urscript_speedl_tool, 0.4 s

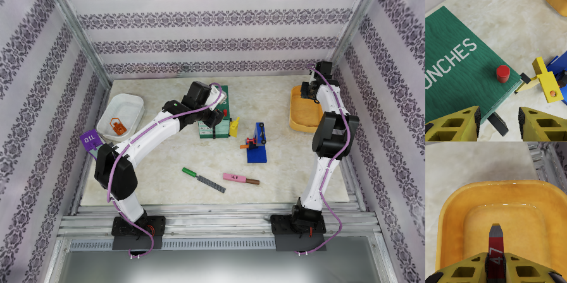R 423 841 723, 13 81 58, 98 0 -22, 12. L -2 737 539, 47 72 51, 73 0 -68, 32. Camera 957, -2 87 49, 100 2 0

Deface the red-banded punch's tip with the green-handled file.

speedl(in_tool([-0.072, 0.023, 0.100, -0.03, -0.02, 0.03]), a=5) # right
rq_move(227) # right
speedl(in_tool([-0.001, 0.002, 0.001, 0.00, -0.01, -0.02]), a=5) # left
rq_move(166) # left
